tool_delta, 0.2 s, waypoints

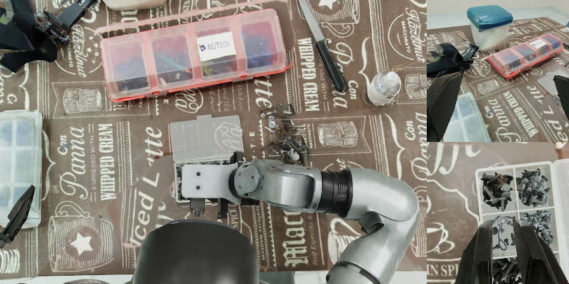R -8 893 67, -49 87 -1, 4 3 100, 16. L -279 694 63, 43 26 87, 90 -4 -43, 82. Camera 923, 0 99 16, 100 0 0

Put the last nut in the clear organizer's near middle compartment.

R504503495499501499507 L500500500
